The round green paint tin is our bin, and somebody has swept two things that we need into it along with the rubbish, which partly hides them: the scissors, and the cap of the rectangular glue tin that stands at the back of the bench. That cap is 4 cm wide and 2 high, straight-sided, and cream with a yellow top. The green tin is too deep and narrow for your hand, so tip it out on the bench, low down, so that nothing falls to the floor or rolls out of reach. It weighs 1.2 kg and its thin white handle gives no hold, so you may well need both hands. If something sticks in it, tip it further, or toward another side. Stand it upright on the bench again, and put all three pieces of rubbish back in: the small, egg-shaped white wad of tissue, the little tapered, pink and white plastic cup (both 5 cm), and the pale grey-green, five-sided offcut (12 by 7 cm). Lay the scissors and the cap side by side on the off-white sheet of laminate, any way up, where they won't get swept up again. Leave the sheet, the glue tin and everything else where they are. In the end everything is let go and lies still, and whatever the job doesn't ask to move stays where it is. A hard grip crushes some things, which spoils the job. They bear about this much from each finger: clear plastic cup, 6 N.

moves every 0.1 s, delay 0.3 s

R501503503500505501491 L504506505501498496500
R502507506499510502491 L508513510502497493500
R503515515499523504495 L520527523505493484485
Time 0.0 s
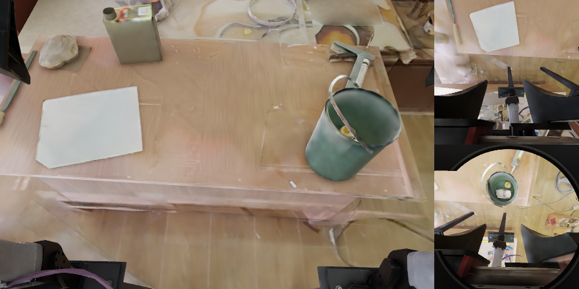C560 R589581325500588547600501499087 L413582330501589546600499499087

R505522522499534507500 L531537532508490475485
R506528526497543509500 L540544535509487467479
R507531526497549510500 L547545536509486463487
R506530528498552510488 L551544535509485461480
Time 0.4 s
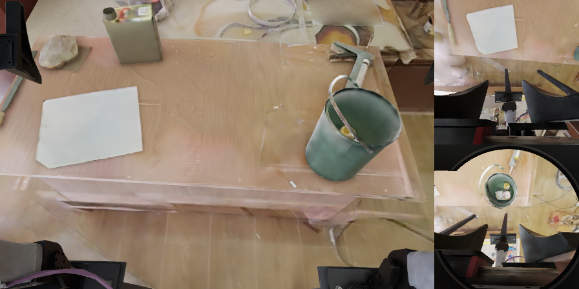C560 R590584328503588547599502489079 L415590337505587548600493504077

R507530528499553509488 L553542535508485459487
R507529529499554509493 L552542533507485458481
R508530529499554509500 L551543534506486458488
R508529531500555508500 L550551533502487457481
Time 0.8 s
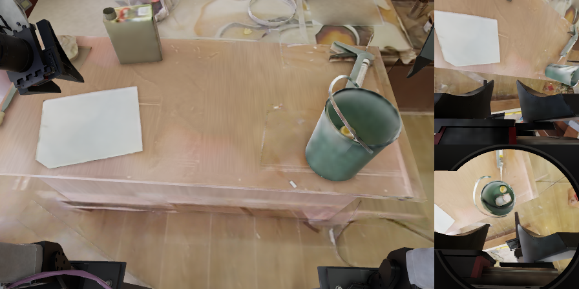C560 R592594336515591539585509448071 L425610352522576561590461516051

R508525533502555507500 L549556531499487457487
R508520534503555506487 L547558531498487457480
R508518535504555505487 L545557531498487457487
R508519536504555505493 L539554528497488460481
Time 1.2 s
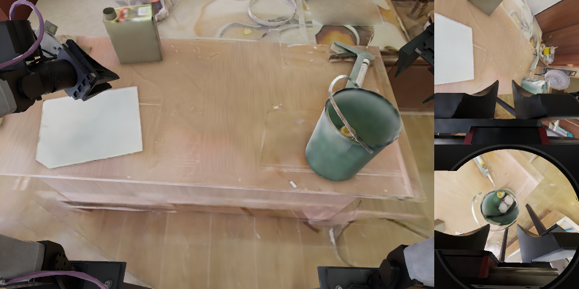C560 R594607344523595522548509413068 L439625368536552577566427517028

R508521537504555505500 L533551527495488464487
R509519535504551504500 L522537521495489473500
R509517533505547504500 L513521520497491480500
R506510526505537503500 L505498520501493488500
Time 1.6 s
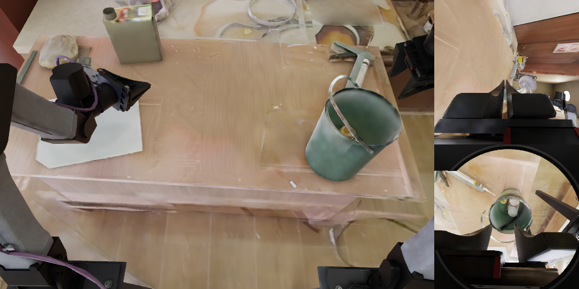C560 R596616352524597506498506400055 L453643379545529585531406516001

R506505520505529502500 L502488518503496494500
R505499513504519501500 L502487514504498497500
R505497510504512500500 L502489511504499499500
R505496507504508500500 L503489510504500499500
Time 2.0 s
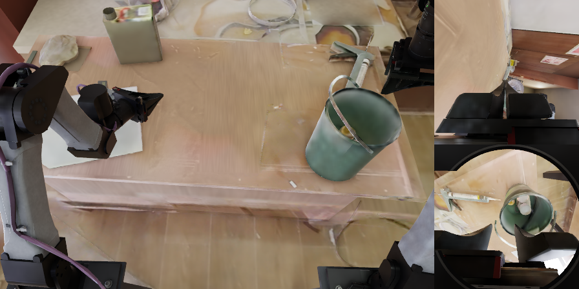C560 R597624360521598496459505409055 L457654382543528586510404526000

R505497506503505500500 L503490510505500500500
R505497505502504500500 L503492508504500500500
R505496504502504500500 L502497504
R505497505502503500500
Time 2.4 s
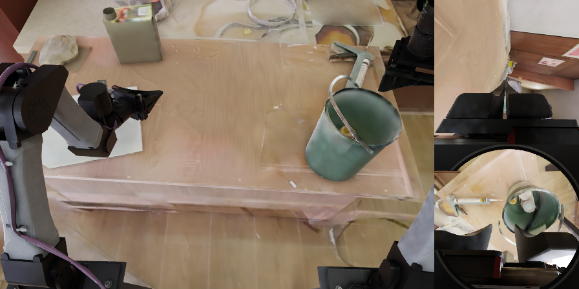C560 R597624362520598495450506414055 L457652383542526587508403525000

R504499502
hold
hold
hold
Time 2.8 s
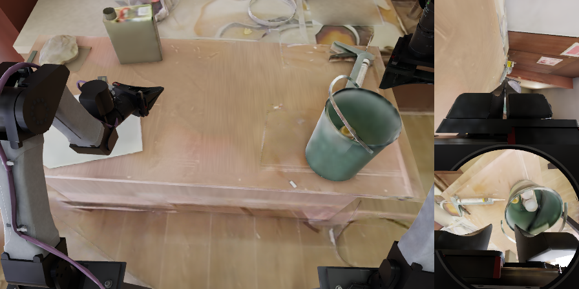C560 R598623363520598497448508415055 L458651385542524588508403523000

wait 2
R499505500499500500500 L500503500
R499511500498500500500 L500507500
R498526499495500500500 L500516500
R497539497492500501500 L500523499
R496550494490500501500 L500529498
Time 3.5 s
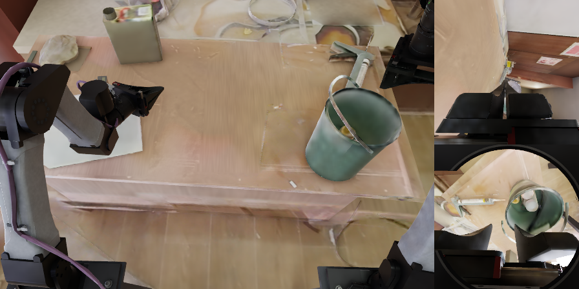C560 R598624363520598496447508415055 L458651385542523588508403522000

R495554493490500501500 L500531498
R495548493493499501500 L501528498
R495543493495499501500 L501525499
R495538492496499500500 L501517499
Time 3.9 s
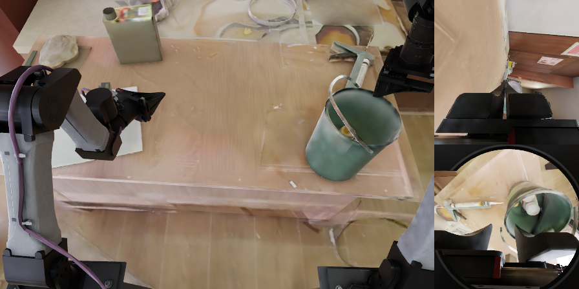C560 R599634364519598491447503416055 L458658385542523588508403521000

R495536492496499500500 L500512499
R495528492496499500500 L499506500
R496522492497499500500 L499502500
R496514493498499500485
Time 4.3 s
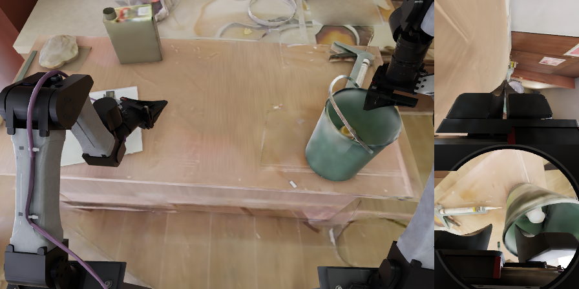C560 R599646364519598489446501416055 L458666384542523588508403522000

R495510493497499500485
R496507493497499500491
R496507494
R496507495
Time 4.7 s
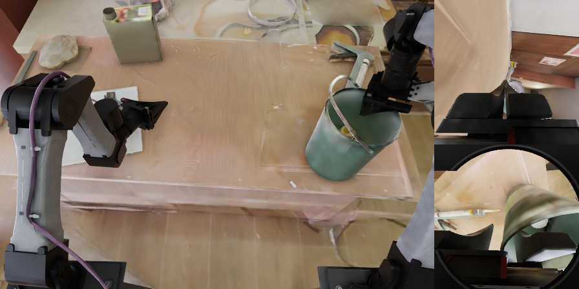C560 R598651363519597488446500416045 L458667385542523588508403522000

R496506495
R496506494498499500460
R497504496499499500460
R499503500500499500480
R496503496498499502494
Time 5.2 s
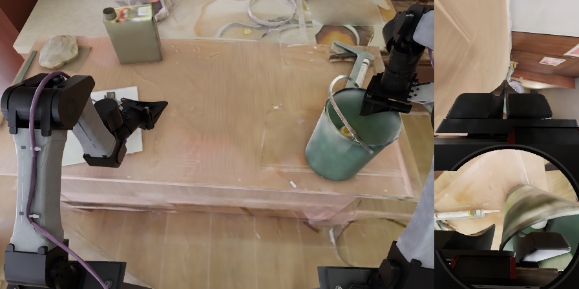C560 R598652362518597486446498416031 L458667385542523588508403522000

R496503497499499502494
R496503498499499502494
R496499495
R495495494499498502494
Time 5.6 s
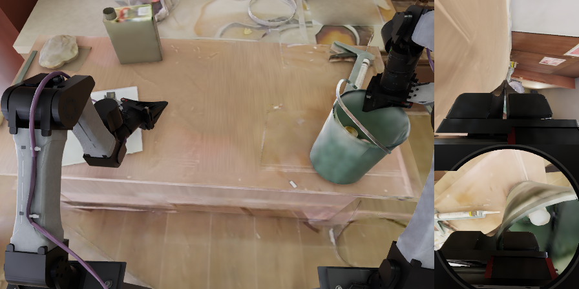C560 R599652363521597487446500416007 L458667385542523588508403522000

R491484491499497501494
R488473488499495501494
R486465486499494502494
R484457483499493502494
R485454485501493502494
R487452492504493502494
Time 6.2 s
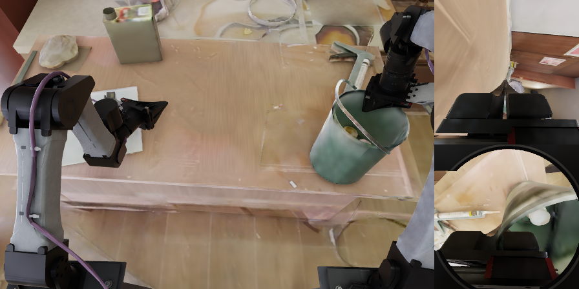C560 R598652362521597487446500416007 L458667385542523588508403522000

R491452501508494502494
R494452504509495501494
R495452504509495501494
R496452504509495501494
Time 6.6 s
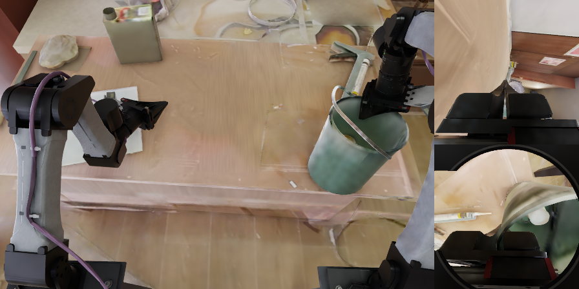C560 R595652357520596479448492415007 L458667385542523588508403522000

R496451504509495501494
R496451504509495501494
R496453506510495501494
R497460510511496501494
R499470513510498500494
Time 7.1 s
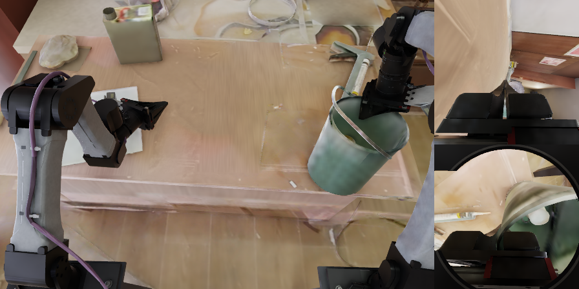C560 R594651356520596478449491414007 L458667384542524588508403522000

R500481510507500500494
R500493504503501500494
hold
R500503498
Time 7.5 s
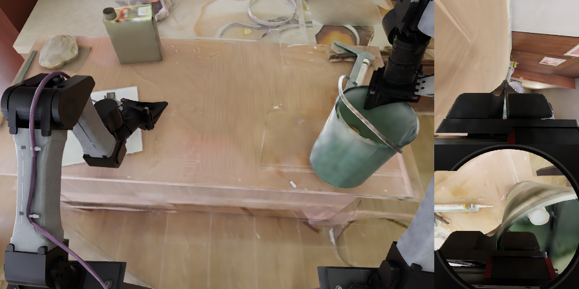C560 R594641357520597486453497412007 L458667384542524588508403522000

R500502498
R497501499500500499494
R494499499501499499494
R485493502504496498494
R478488505507494497494
R470482507510492495494
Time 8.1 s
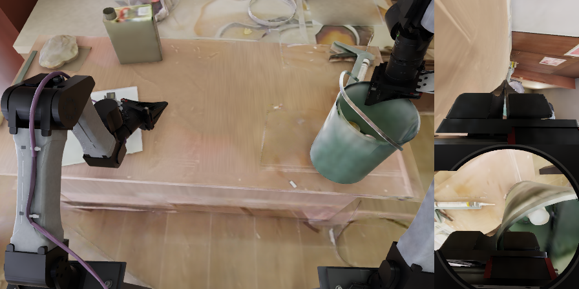C560 R593639358520597488453499412007 L458667384542524588508403522000

R467480508512491495494
R474484506510494495494
R475485505510494496494
R476484506511494495494
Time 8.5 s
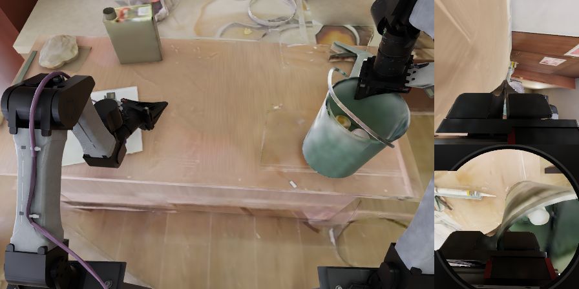C560 R584635361523597498462507408007 L458667384542524588508403522000

R481486507511495494494
R477482509512494495494
R474480510514493496494
R478481510513494496494
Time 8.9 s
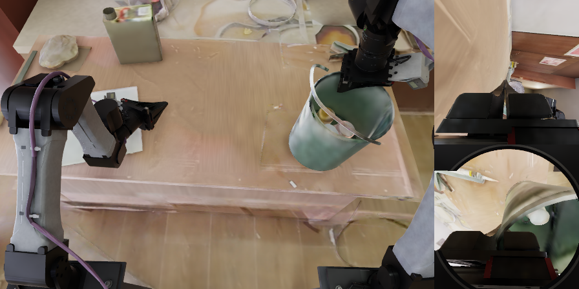C560 R573630362524597509473516405007 L458667384542524588508403522000

R476479510514494496494
R474477510515493496494
R479480510514494496494
R476478512515493497494
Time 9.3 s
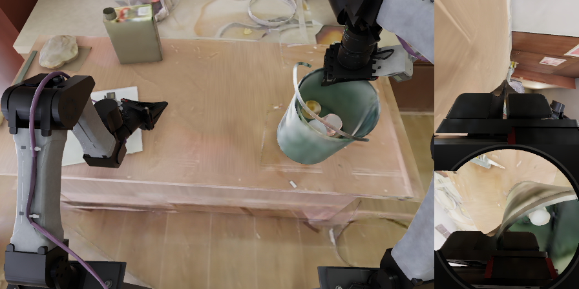C560 R562625363523595521484525404006 L458667384542524588508403522000

R474475512517492498494
R480477512516494498495
R477474512517493499495
R474471513518492500495
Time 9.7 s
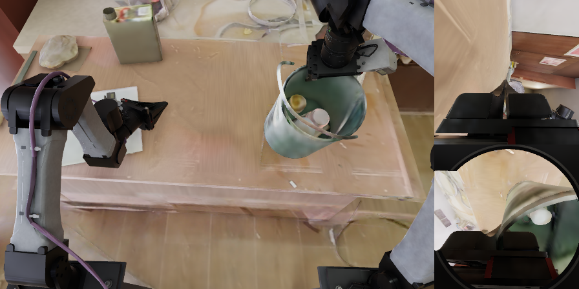C560 R551621363521593532496533406006 L458667384542524588508403522000

R480473514517494500495
R477470515518493501495
R474467515520491503495
R470465516522488504495
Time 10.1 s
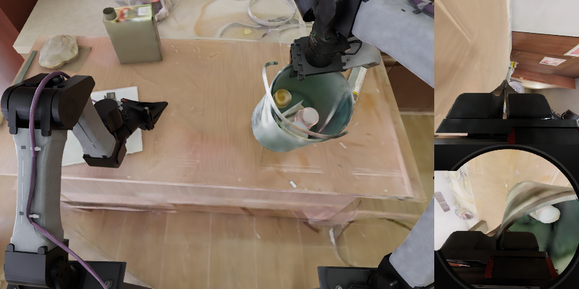C560 R541617363515589542510541409006 L458667384542524588508403522000

R466462515522487506495
R466460514521485507495
R466459514521484508495
R467459515521483510495
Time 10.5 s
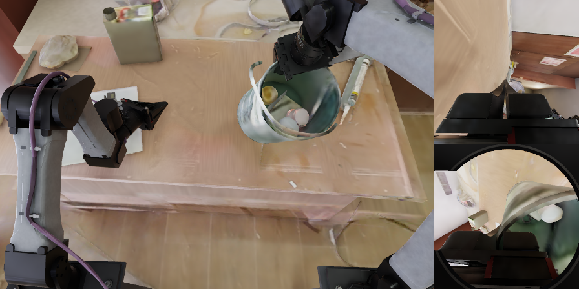C560 R531614364506584554523551417006 L458667384542524588508403522000

R467458516521483511495
R467456516520483512495
R466454516520482513495
R463454518520481515495
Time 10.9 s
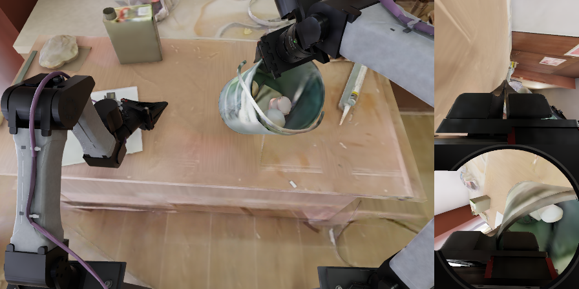C560 R521610366490578562538561430006 L458667384542524588508403522000

R461455520519481516495
R458458522518481518495
R455463524516481519495
R449466530515482520495
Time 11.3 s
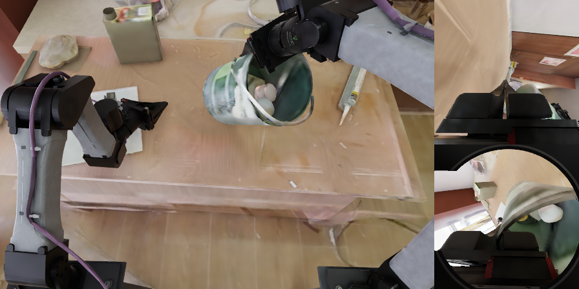C560 R512606368472570566548570447006 L458667384542524588508403522000

R446463533515483521495
R454456531514487521495
R453445532515489522495
R463437527515492521495
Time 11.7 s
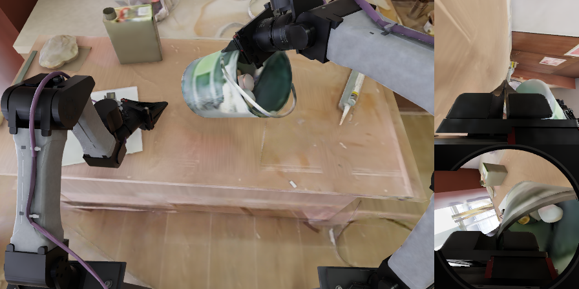C560 R502607370454563563552577462006 L458667384542524588508403522000

R470434522515495521495
R464435523515493522495
R460438525514492522495
R463441522513493521494
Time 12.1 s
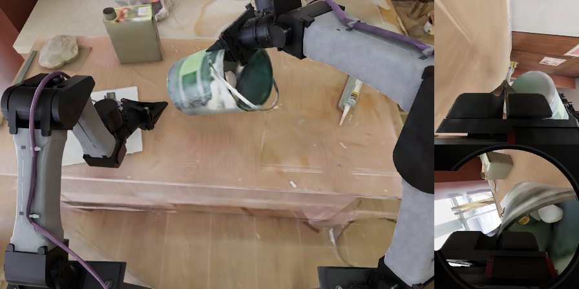C560 R494610376445559559552580469006 L458667384542524588508403522000

R459447523511492521494
R455450525510491521494
R451452528511490522494
R455453524510491522494
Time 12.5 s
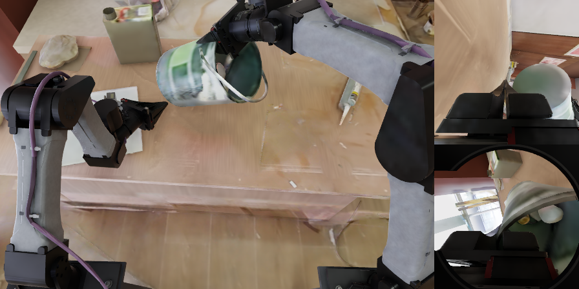C560 R488608381440554558549583474006 L458667384542524588508403522000

R461451519510492522494
R466448516509493522494
R469444514509494522494
R472440513509495522494
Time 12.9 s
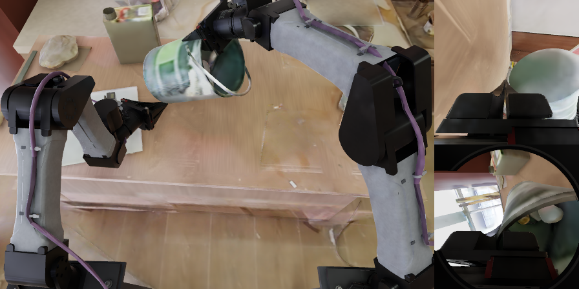C560 R479613388434552555548585477006 L458667384542524588508403522000

R476438509509496521494 L502499500
R478440506508496521494 L502499500
R480442505507496520494 L502499500
R479444506507496521494
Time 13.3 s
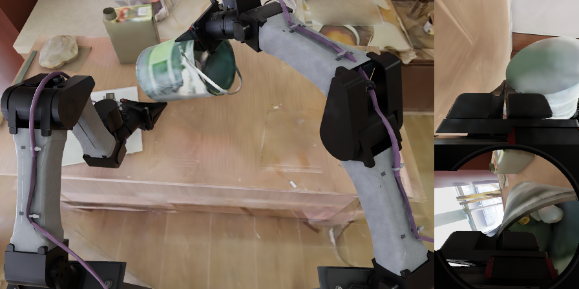C560 R474616391431549553546586479006 L457668385540524588509403523000

R479446506507496521494
R479447506507496520494
R480446505507496520494
R481443503507496520494
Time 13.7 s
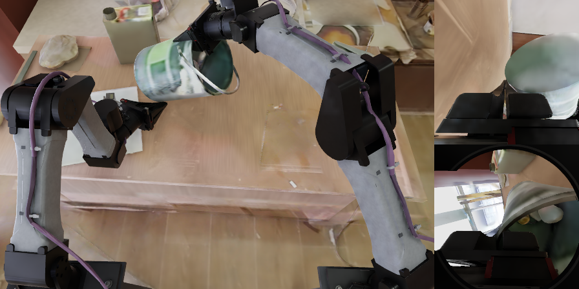C560 R473617392430549553545587480006 L457668384541524588509403523000

R482442502507496519494
R482441502507496519494
R482441502507496519494
R482441502507497519494
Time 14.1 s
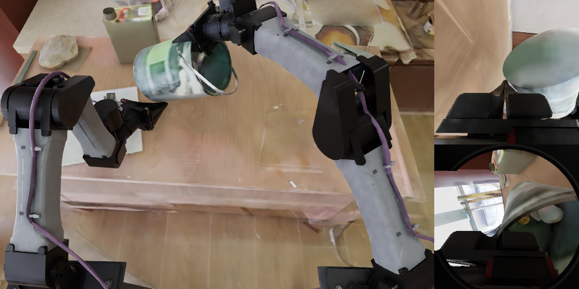C560 R472618393430548553545587480006 L458668384541524588509403523000

R484443501506497519494
R487446501506498516494
R491455501505498513494
R496470502503500509494
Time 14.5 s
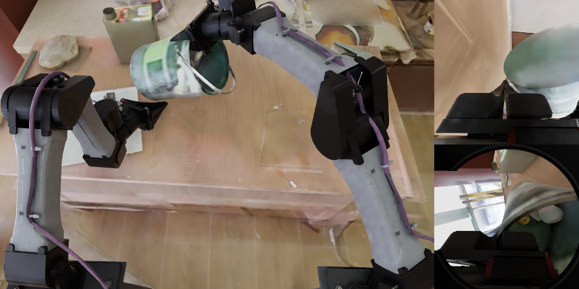C560 R471616393428545552542589481006 L458667384541524588508403522000

R500486503501501505494
R504499504
R505503505500503498494
R505502505501503498494
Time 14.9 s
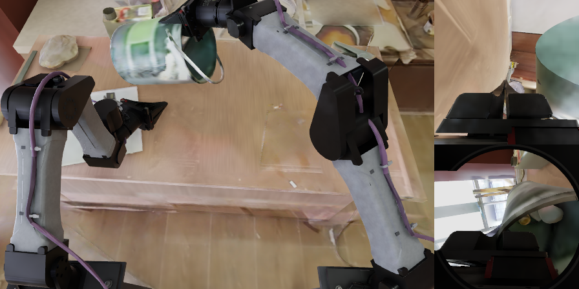C560 R466604393420532551530595487006 L458667384541524588508403522000

R504501505501503499494
R503500504
R502499502
hold
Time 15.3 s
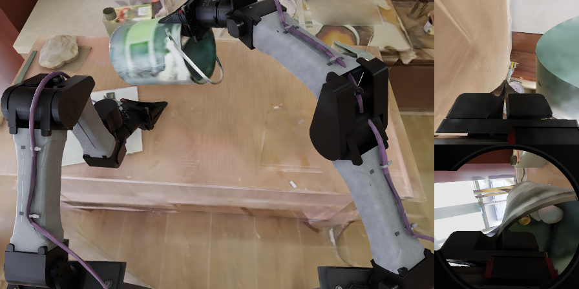C560 R466604393421533551530594486006 L458667384541524588508403522000

hold
hold
hold
R501501498
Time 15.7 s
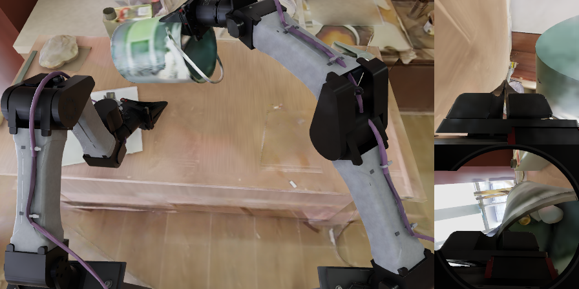C560 R467604394422533553530594486006 L458667385541523588508403522000

R500501498
R500500498
R501497498
R501496499
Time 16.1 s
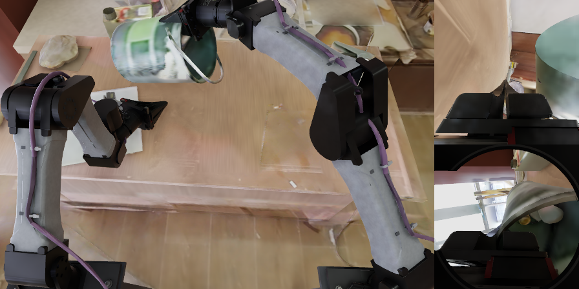C560 R467605394422532553530594486006 L458667385541523588508403522000

R501496499
R500494499
R500494499
R500494499
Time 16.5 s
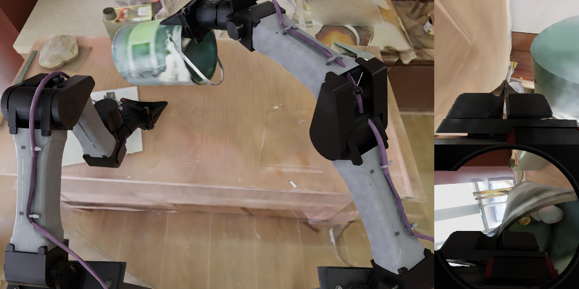C560 R467606394422533553530594485006 L458667385541523588508403522000

R500494499 L502501505502500499500
R500494499 L505501511
R500494499 L511502523505500498500
R500494499 L517505530506501497500
R500494499 L519503534508500496500
R500494499 L518497535510500496500
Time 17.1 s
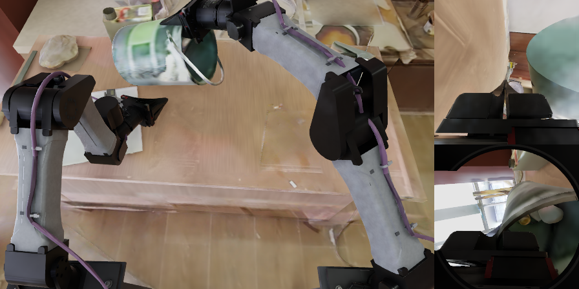C560 R467606394422533553530594485006 L459665388542520589507402518000

R498494501502500502494 L509493529509499496500
R497494502502500503494 L501491523507499497500
R494498503503500507494 L490490518506499497500
R492503505503500510494 L481491515505499498500
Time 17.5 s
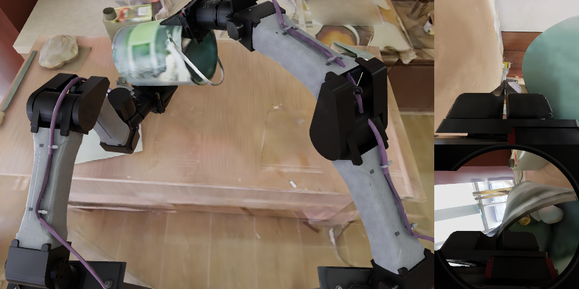C560 R467606394422533553531594486006 L465664400544508590504400507000

R492536507498502510494 L469485515508499498500
R493568508492503508494 L457480516511499498500
R493602508486504505494 L452477516514500498500
R492628509483505504494 L454478514514501498500
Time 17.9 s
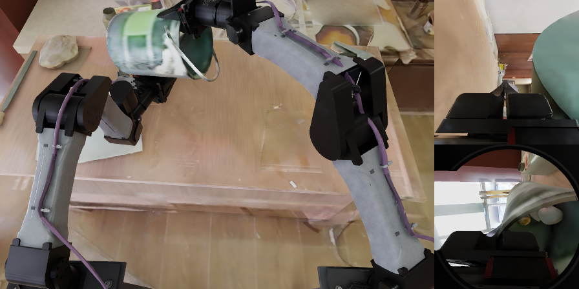C560 R465602396420521556522597496006 L464659407543499590501400499000

R490634509483505504494 L464489510511503500500
R491639507482504503494 L472501507508504502500
R493627506483504501494 L481507505506503505500
R494611504486504500494 L485506504506502506500
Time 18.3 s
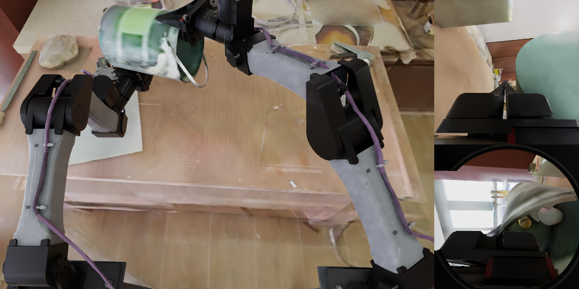C560 R463606398417503556505600503006 L449652413540486591498401486000

R494594502488504499494 L488500504506502506500
R494581501490503500494 L489495505507501507500
R494574501492503500494 L490495505506501507500
R493570501492503501494 L490498505504500506500
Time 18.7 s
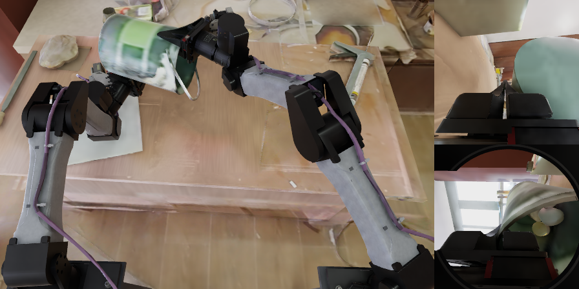C560 R462617399417493556494600503006 L444660414541488590499401487000

R493568501492503501494 L490502503503500505500
R493564501492503502494 L490503503504500505500
R493560501493503502494 L490501503504500505500
R493556501494503503494 L489501503503500505500
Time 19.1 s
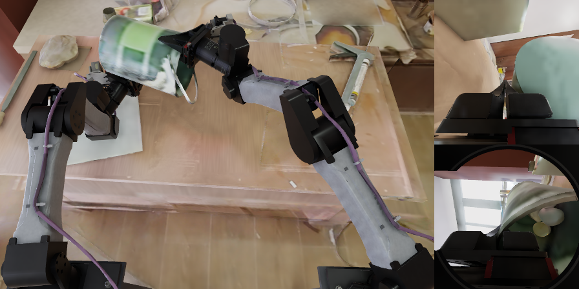C560 R462620398417487555489599507006 L442662415543488590504401485000

R493552501495503504494 L489499502503500505500
R493550500495503504494 L490499502503500505500
R494549500494503504494 L491501501503500505500
R495547501494504505494 L492502501502500504500
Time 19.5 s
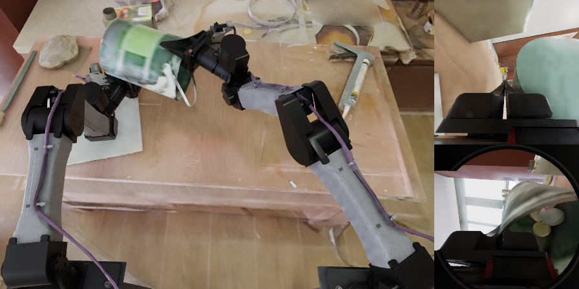C560 R462624398418482554485598510006 L440664415543489590507401485000

R496546501494504505494 L493502501502500504500
R497545501494504506494 L494503500502500504500
R498544501493504506494 L495503500502500505500
R499543501493504506494 L496503499502500505500
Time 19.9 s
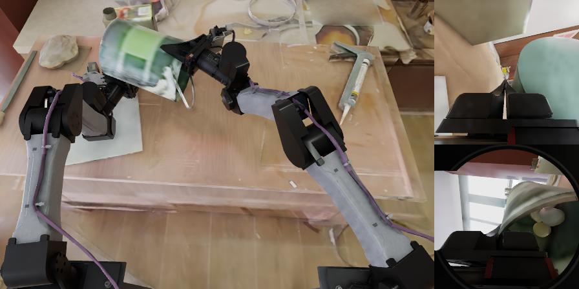C560 R462625397418476552481597514006 L439665416543490590511402484000

R501542501493504506494 L498503499502500505500
R502542501493504507494 L499502499502500505500
R503541501493504507494 L500502498501500505500
R505541502492504508494 L501501497501500506500
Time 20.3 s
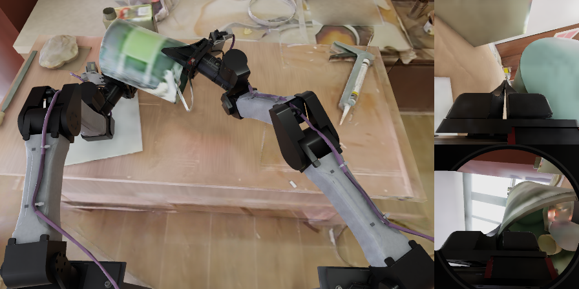C560 R463627396418471550477596518006 L438665416543490590514402483000

R507541501492504509494 L502500496501500506500
R509541501492504510494 L503498495501500507500
R511542501492505511494 L504493495502500508500
R514542502492505511494 L507485496504500509500
